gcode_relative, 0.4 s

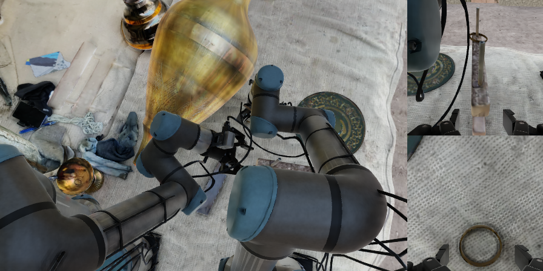R 557 -104 20, 6 6 -100, -73 68 0, 87. L 345 -95 165, -4 -76 -64, -100 6 0, 61. Camera 131 -29 1030, 30 9 -95, 13 -99 -5

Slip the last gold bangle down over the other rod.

T1 G91 G1 X1.1 Y-0.5 Z-7.4 A0.0 B0.0 C0.0 S87.6
T2 G91 G1 X0.0 Y0.0 Z0.0 A0.0 B0.0 C0.0 S61.6
